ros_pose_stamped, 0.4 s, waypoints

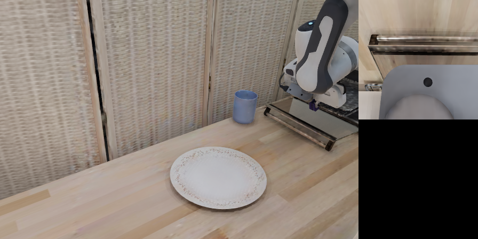R 419 -349 105, 0 -37 -93, 100 -1 0, 0. Camera -91 517 566, 73 -47 -50, -54 -84 1
pose: {position: {x: 0.4190, y: -0.3490, z: 0.1052}, orientation: {x: 0.698, y: 0.691, z: -0.133, w: 0.133}}
gripper: {position: 0.0000}

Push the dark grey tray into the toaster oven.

pose: {position: {x: 0.4199, y: -0.4198, z: 0.1091}, orientation: {x: 0.695, y: 0.693, z: -0.136, w: 0.136}}
